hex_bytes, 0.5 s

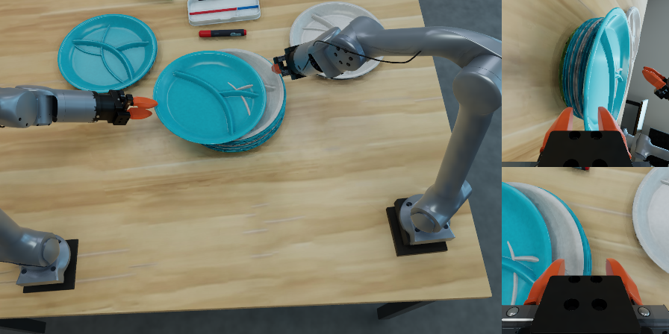R 60 859 640, -30 81 49, 92 12 37, 43. L -244 865 532, 75 58 32, 54 -81 21, 27. Camera 999, -2 91 41, 100 2 0

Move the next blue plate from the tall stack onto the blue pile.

80080080080080080086A7FA7F58E77FD80280FFFF
